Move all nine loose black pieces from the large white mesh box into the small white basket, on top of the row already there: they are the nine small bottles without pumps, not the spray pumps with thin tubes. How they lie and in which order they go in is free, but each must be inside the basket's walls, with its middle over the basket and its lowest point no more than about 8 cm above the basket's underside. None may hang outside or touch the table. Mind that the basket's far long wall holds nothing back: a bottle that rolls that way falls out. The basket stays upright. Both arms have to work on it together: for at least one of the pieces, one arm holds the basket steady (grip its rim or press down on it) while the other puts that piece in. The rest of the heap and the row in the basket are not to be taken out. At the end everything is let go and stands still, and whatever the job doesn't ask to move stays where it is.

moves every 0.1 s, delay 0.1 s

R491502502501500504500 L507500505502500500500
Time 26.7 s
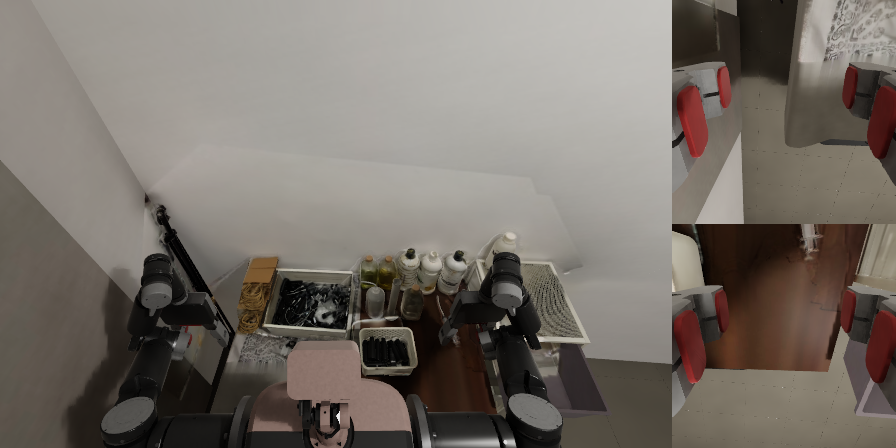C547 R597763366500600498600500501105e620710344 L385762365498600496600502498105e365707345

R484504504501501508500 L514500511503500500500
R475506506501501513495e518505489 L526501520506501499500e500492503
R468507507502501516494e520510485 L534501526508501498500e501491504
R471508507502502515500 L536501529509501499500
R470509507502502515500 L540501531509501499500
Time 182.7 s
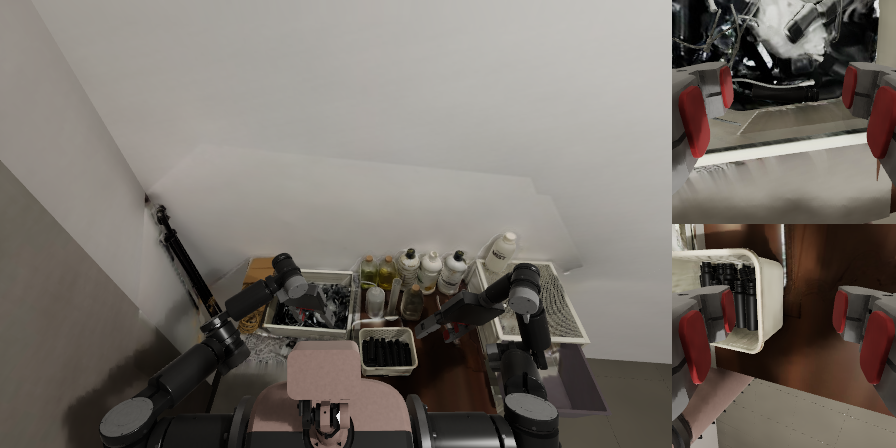C547 R575767372463593504593537500095e625720336 L473789397516598506595486473104e416702349

hold
hold
hold
hold
hold
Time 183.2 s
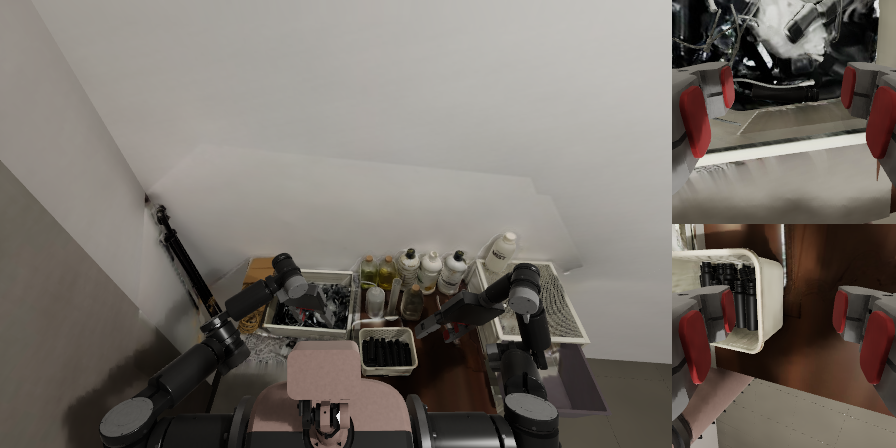C547 R575767372463593504593537500095e625720336 L473789397516598506595486473104e416702349

hold
hold
hold
hold
hold
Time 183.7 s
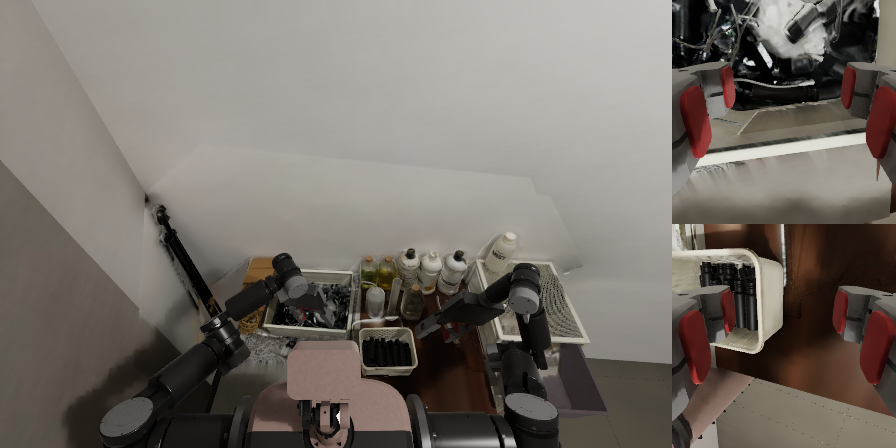C547 R575767372463593504593537500095e625720336 L473789397516598506595486473103e416702349

hold
L500503499
L501507497499499500500
L501509496498498500500
L502508495498497500500
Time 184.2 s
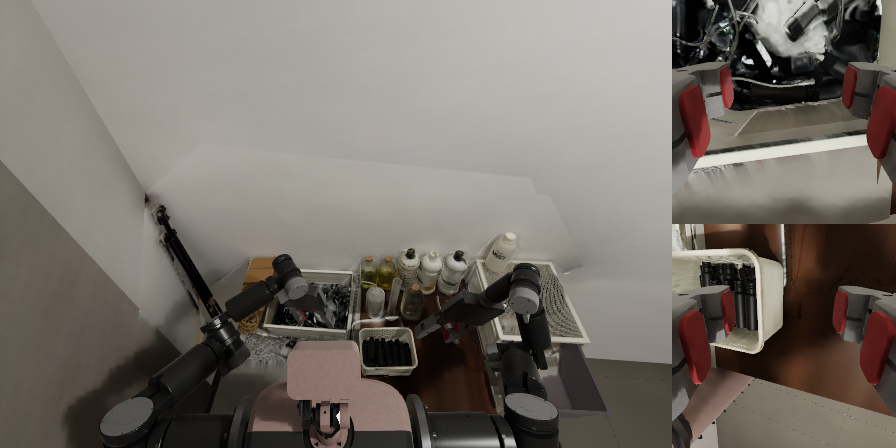C547 R575767372463593504593537500095e625720336 L473791397516599506595486474103e416703349

L502508495
L502508496499498501500
L501508498
L501508499
L500509500
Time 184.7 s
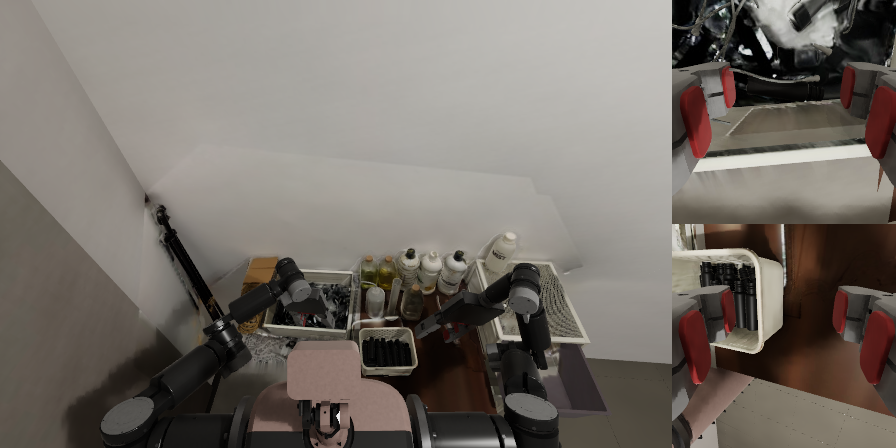C547 R575767372463593504593537500095e625720336 L474795395515599504597486478103e417704348

L500510500
L500510500
L500509500
L500506500
L500504500
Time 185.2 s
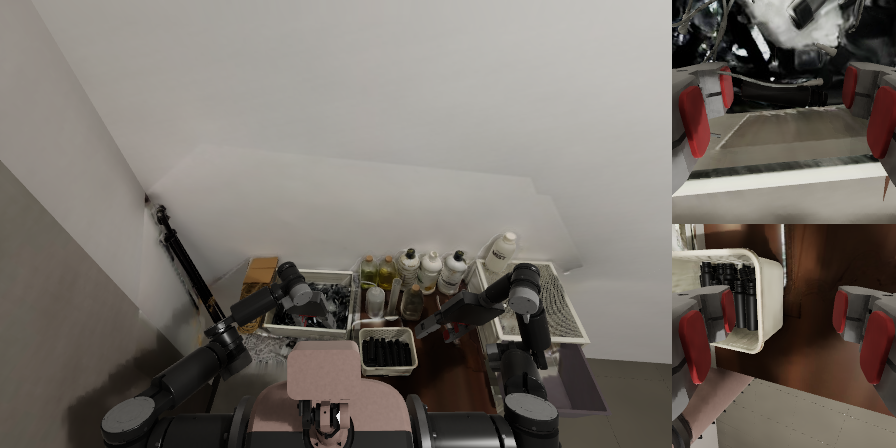C547 R575767372463593504593537500095e625720336 L474799395515599504597486478104e417706348

L500502500
hold
hold
hold
hold
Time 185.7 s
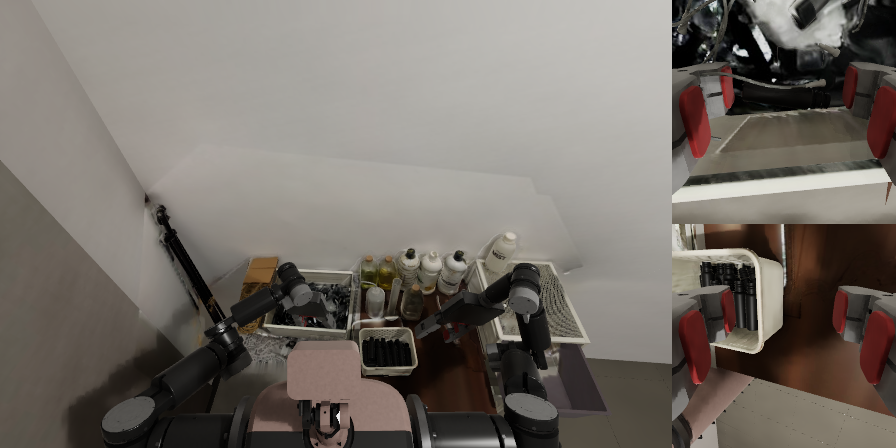C547 R575767372463593504593537500095e625720336 L474800395515599504597486478104e417707348

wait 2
L500501500
L500502499
L500503499
L500500500
L500500500
hold
L500500500
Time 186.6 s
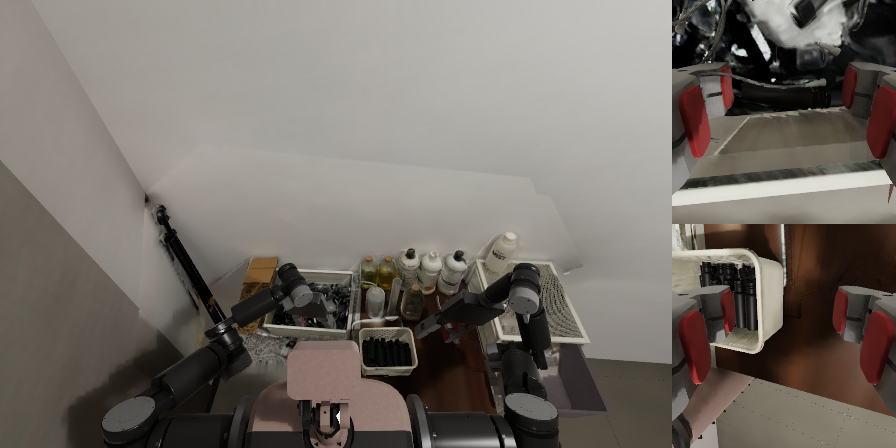C547 R575767372463593504593537500095e625720336 L474801395515599505596486477104e417707347

L500498500
L500498500
hold
L497500500500500501493
L496501501500500501493
L495502501500500501496
L492502501501500502495
L493502501
L493504501500500502500
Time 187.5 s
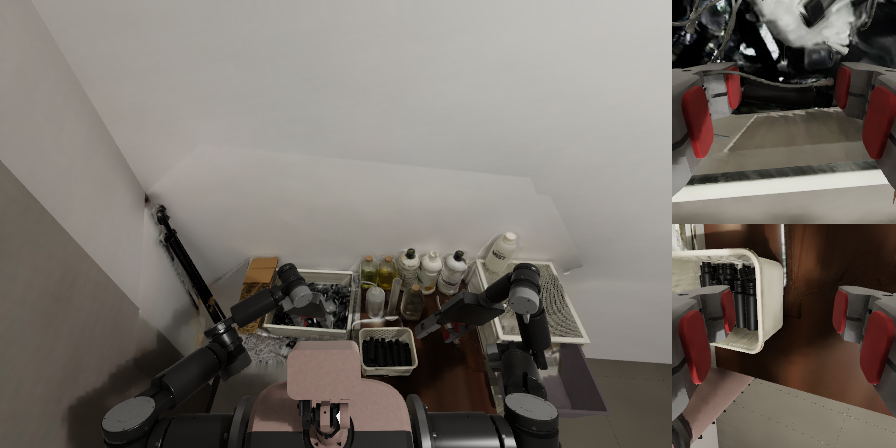C547 R575767372463593504593537500095e625720336 L473801395513599505597488478089e417707348

L497503501500500501489e505501498
L500501500500500500490
L500502499500500500496
L500502500
L500502500
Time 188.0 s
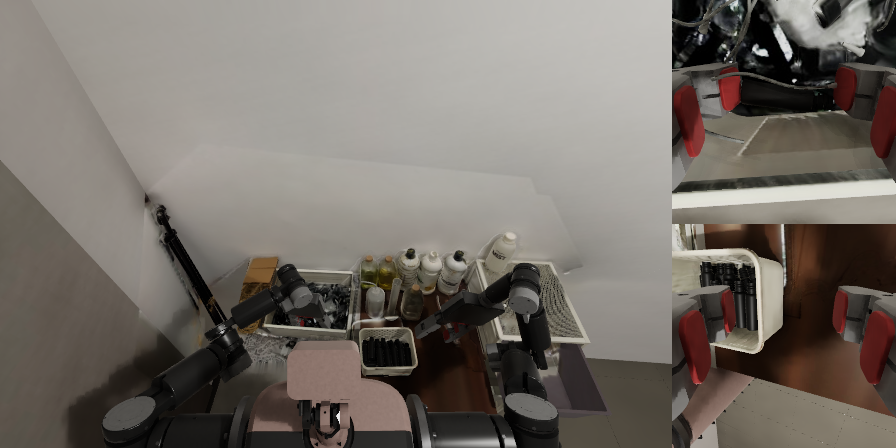C547 R575767372463593504593537500095e625720336 L470802396511599506597490478073e417709347

L500502500500500500509
hold
L500501500500500500505
L501494503501500500506
L501487507501500499506
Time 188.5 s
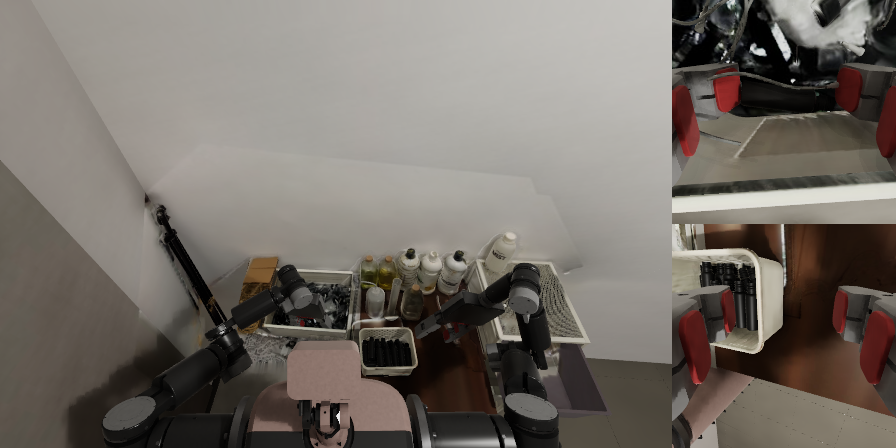C547 R575767372463593504593537500095e625720336 L470802396511599506597490478070e417708347

L502478507501500499506
L503470505502500499506
L505458505502500499506
L506450505502500499506
L507452505502500499506
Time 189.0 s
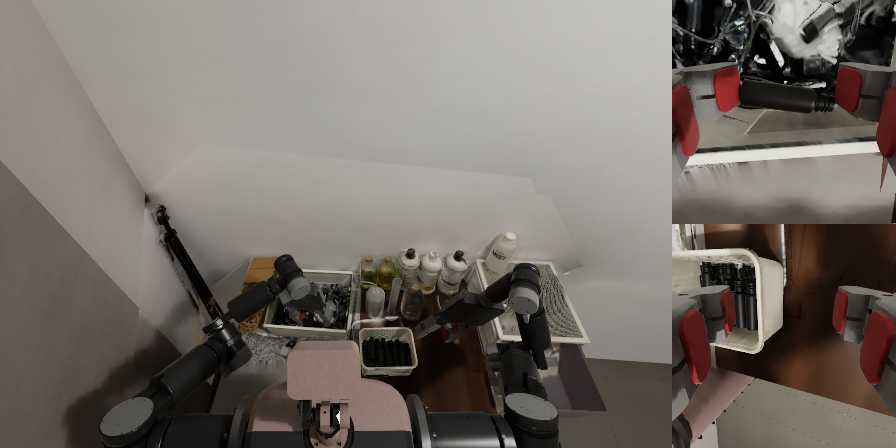C547 R575767372463593504593537500095e625720336 L471788398513599507597489478070e417701348

L506458504502500499506
L503471503502500499506
L502483503501500499506
L501493502500500500506
L501497500500501500506
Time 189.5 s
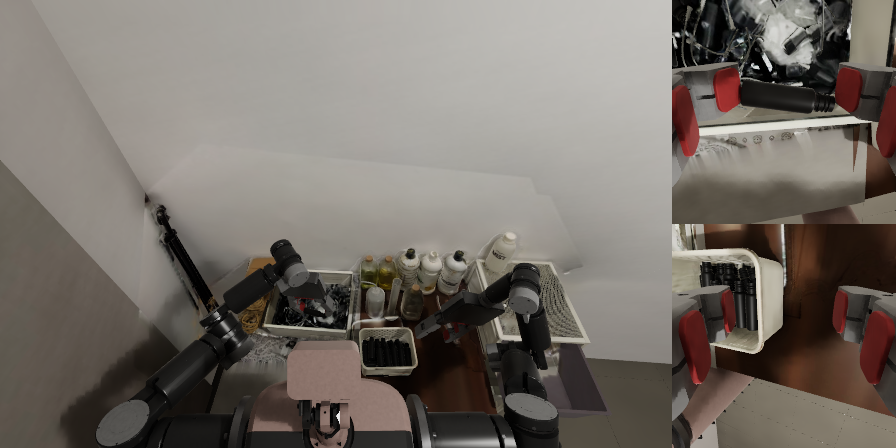C547 R575767372463593504593537500095e625720336 L473772399514599509597488478070e419691348

L500500500500501500506
L500500500500500500506
L500500500500500500506
L500500500500500500506
L500500500500500500506
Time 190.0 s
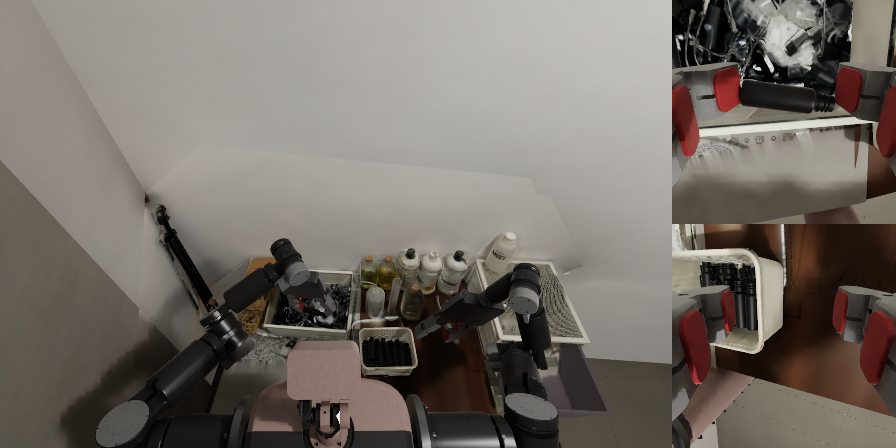C547 R575767372463593504593537500095e625720336 L473772399514599510597489477070e419691348

L508499492502507498506
L515498485505515497506
L522499477506523496506
L527498472508528494506
L529497470508529494506
L529498470508529494506
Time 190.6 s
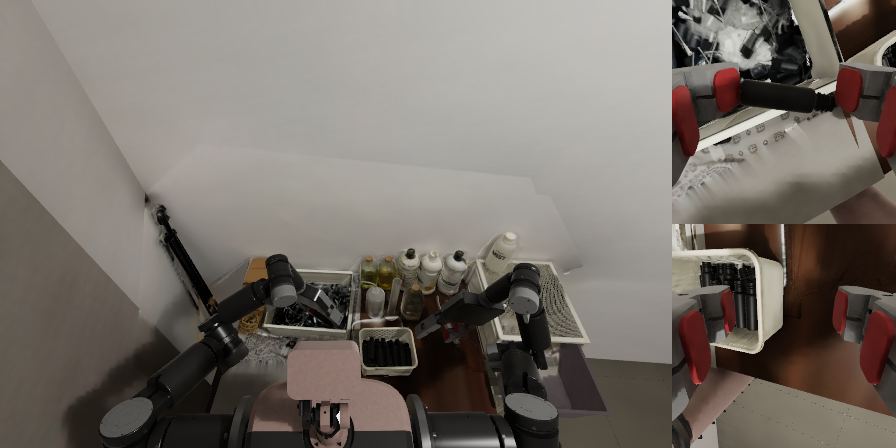C547 R575767372463593504593537500095e625720336 L483768391525596514583486447070e414701349

L529497470508529494506
L528497470508529494506
L529497471509529494506
L530497472509528494506
L531498476508528494506
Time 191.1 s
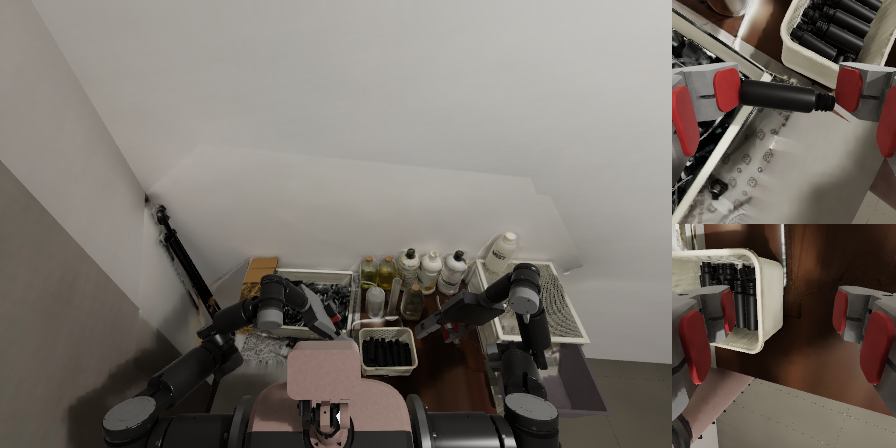C547 R575767372463593504593537500095e625720336 L499766375542590511540492409070e411710349

L532499480508529494506e509507495
L540501486506516492506e513514491
L549502488502504489506
L553505493502501489506
L556506499502500489506
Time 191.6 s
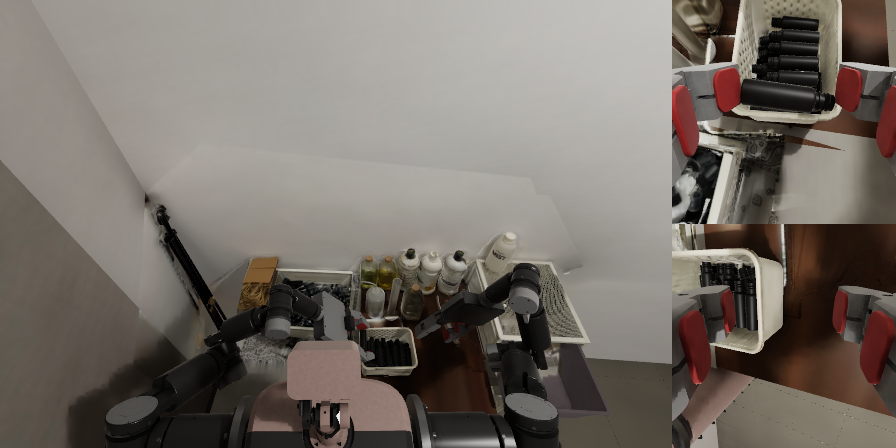C547 R575767372463593504593537500095e625720336 L522766366559580504505502400070e415718345

L556507500502500489506
L555507500502500489506
L543511501502500492506e519514483
L531515502502500496506e517511484
L519517501501500498506
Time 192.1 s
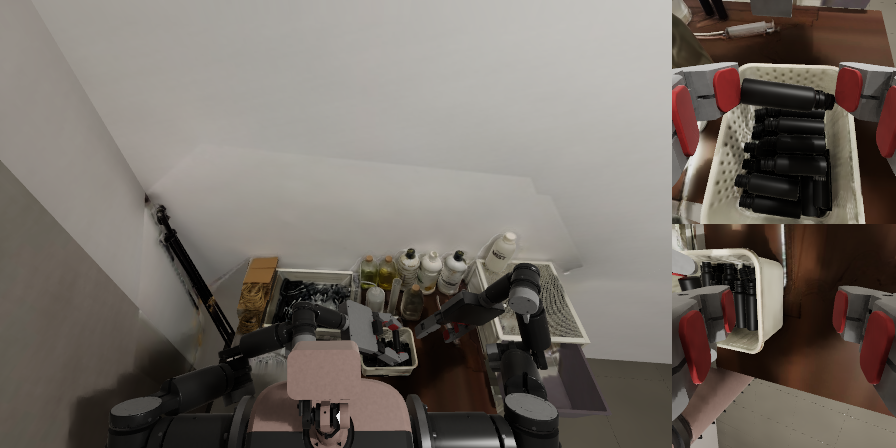C547 R575767372463593504593537500095e625720336 L549771368572568508506506400070e423725338

L510517501501500500506
L503515501501500501506
L501510500500501500506
L500506500500500500506
L500502500500500500506e503504495
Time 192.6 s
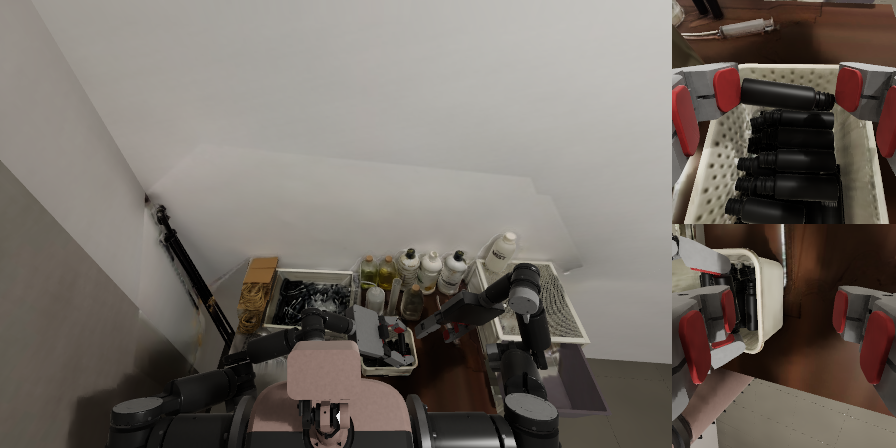C547 R575767372463593504593537500095e625720336 L553777368573568509505507400070e426727335

L501500499500500500506e503503496
L501499499499500500506
L500500500500500500506
L500500500500500500506
L500500500500500500506
